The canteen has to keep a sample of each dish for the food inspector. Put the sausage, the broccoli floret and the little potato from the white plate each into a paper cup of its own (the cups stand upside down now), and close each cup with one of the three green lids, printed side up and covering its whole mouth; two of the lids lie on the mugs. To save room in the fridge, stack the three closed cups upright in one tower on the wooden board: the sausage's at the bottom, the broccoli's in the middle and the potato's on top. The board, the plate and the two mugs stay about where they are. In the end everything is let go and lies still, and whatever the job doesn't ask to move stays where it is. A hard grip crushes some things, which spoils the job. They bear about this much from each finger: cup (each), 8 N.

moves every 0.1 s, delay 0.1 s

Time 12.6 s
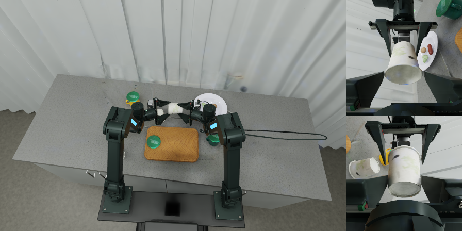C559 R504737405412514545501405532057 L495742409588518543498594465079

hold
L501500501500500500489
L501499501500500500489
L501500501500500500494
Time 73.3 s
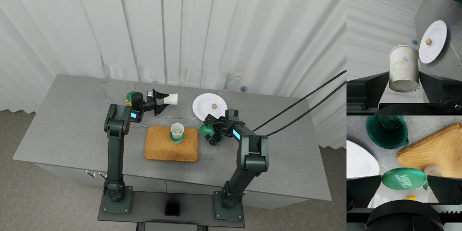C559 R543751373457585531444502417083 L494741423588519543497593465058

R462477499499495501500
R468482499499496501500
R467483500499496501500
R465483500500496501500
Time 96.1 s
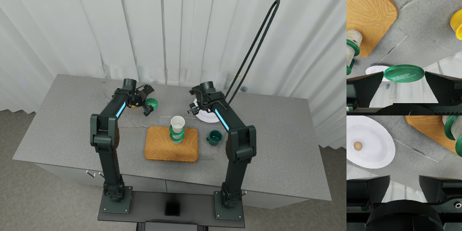C559 R533734400482591537411501455051 L470734408545581536439498579083

R520523522500503501500 L522479475501502500500
R520524522500504500500 L522479475501502500500
R520524521500504500500 L522479475501502500500
R520525521499504500500 L521479475501502500500
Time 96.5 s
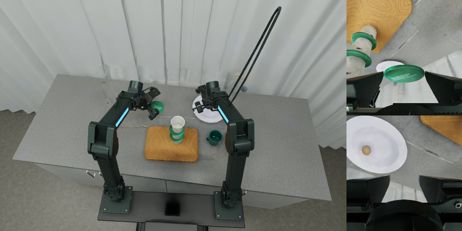C559 R540742407484591538409501459051 L477727400546581535442498581083

R521526521499504500500 L518481478501502500500
R520526520499504500500 L515484481500502500500
R520527520499504501500 L513485483500502500500
R512517513 L508490489
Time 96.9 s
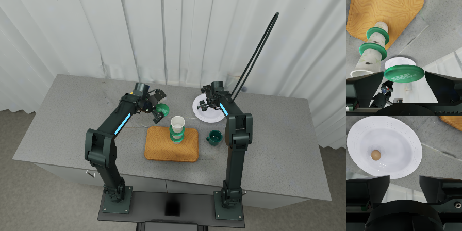C559 R549753416487592538406501465051 L485721391548581533445498583083

R513518513500502501500 L503493495
R514522516500503500500 L500496499
R520529519499504500500 L500496499
R515522511498503500500 L500496499
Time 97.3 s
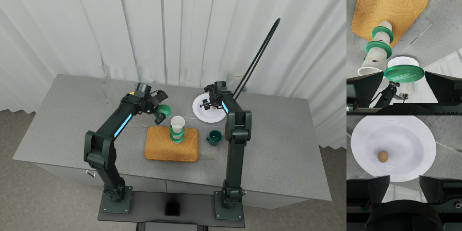C559 R555761422488592538405500469051 L486720390548582533445499584083

R513519512499503500500 L500496500
R512519514499503500500 L500498500
R514523512498503500500
R514521508498503500500
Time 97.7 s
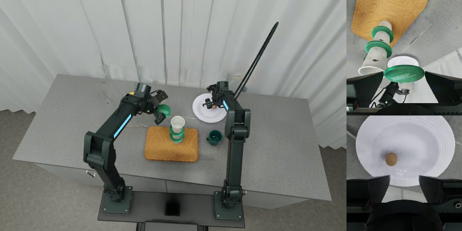C559 R560767428489592539404500472051 L486720390548581533445498584083

R511517506
R505511503
R504510503498501500500
R504509504499502500500
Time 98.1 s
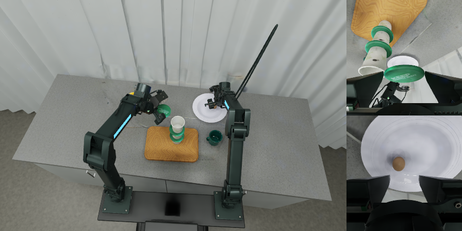C559 R563770430490592539403501474051 L486719390548581534445498584082

R505511502498502500500
R506512501498503500500
R505511501498503500500
R505511501498503500500
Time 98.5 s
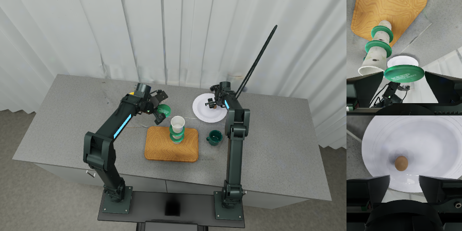C559 R565773432491592539403500476051 L486719390548581534445498584082

R505510501498503500500
R504508499498503500500
R503506497
R502505497
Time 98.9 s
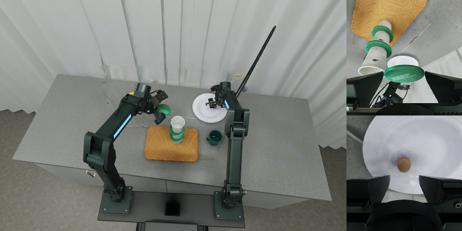C559 R565774433492592539403500478051 L486719390548581534445498584082

R501505497
R501505497
R501505497
R501505498
R501504498
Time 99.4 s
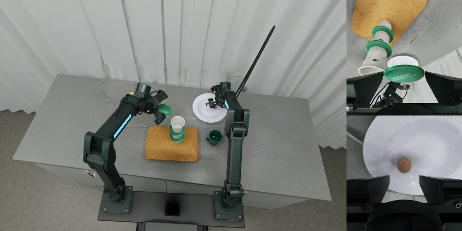C559 R566775432492592538402500479051 L486719390548581534445498584082

hold
hold
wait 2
R499506504
R499512507
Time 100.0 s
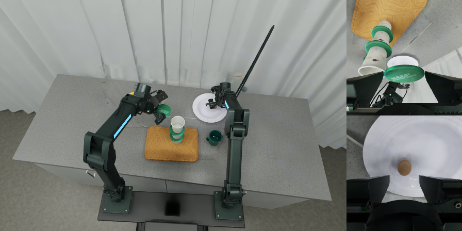C559 R566776433492592537402500479051 L486719390548581534445498584082

R498516506
R498511504
R498507503501500500490
R498506503501500500490
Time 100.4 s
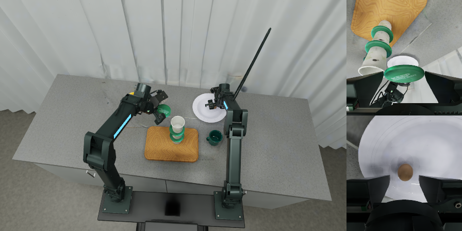C559 R566780434492593537402500479048 L486719390548581534445498584082

R498508502501500500494
R498510500
R498509501
R498509500
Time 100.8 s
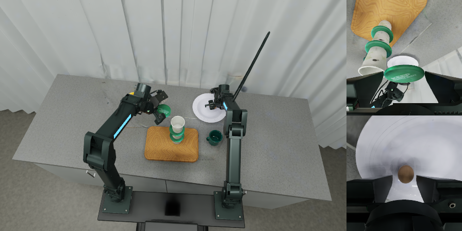C559 R566783434492592538402500480042 L486719390548581534445498584082

R498507500
R498504500
R498502500
R498500501
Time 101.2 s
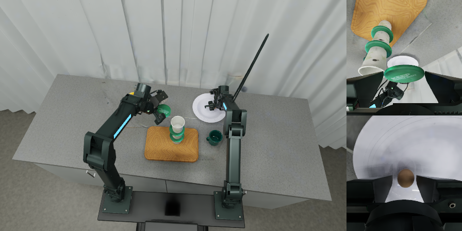C559 R566785434492592538402500480042 L486719390548581534445498584082

R498501500
R498501500
R498501500
hold
R500501500499499500482
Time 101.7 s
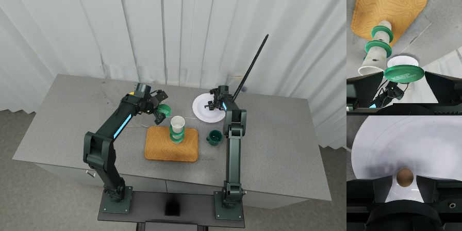C559 R565785434492592538402500479042 L486719390548581534445498584082

R500501500499499500482
R500500499500500500490
R500500499500500500494
R500500499500500500494
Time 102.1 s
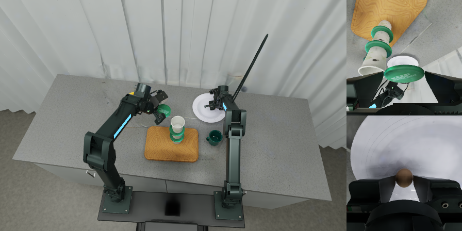C559 R565785435492592538402500479031 L486719390548581534445498584082

R500500499499500500494
R500500499500500500504
hold
hold
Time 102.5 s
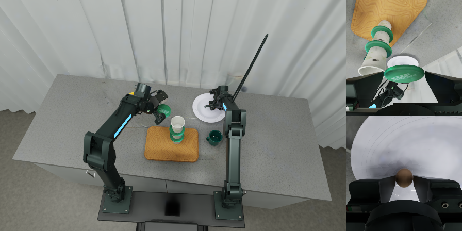C559 R565785434492592538402500479031 L486719390548581534445498584082

hold
hold
R500490500 L491500500501501499500
R500481500 L481500501502501498500
R497475498499499500500 L469499501502501497500
